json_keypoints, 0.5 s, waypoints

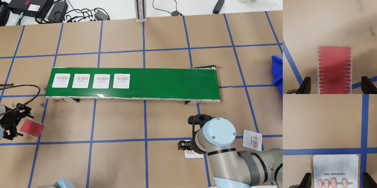R 270 -202 13, 0 0 -100, -2 -100 0, 82. L 384 523 42, 0 0 -100, 93 -36 0, 79. Camera 173 -22 811, 41 4 -91, -2 -100 -5
{"right": {"points": [270.3, -202.1, 133.3, 271.7, -150.7, 13.4, 269.2, -252.9, 13.2]}, "left": {"points": [383.8, 523.9, 161.7, 429.9, 505.6, 41.7, 337.2, 541.2, 41.7]}}

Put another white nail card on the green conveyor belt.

{"right": {"points": [269.7, -201.6, 125.9, 270.8, -150.1, 6.0, 268.3, -252.8, 5.9]}, "left": {"points": [382.9, 524.3, 162.3, 429.8, 506.3, 42.6, 337.2, 541.4, 42.0]}}
